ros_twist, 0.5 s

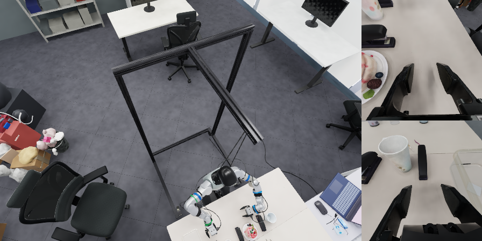R 314 -238 71, 80 -3 -60, -4 -100 0, 59. L 298 76 40, -16 -74 -65, -98 19 2, 49. Camera 138 -433 1800, -44 23 -87, 47 88 0

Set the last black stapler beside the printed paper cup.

finished: true
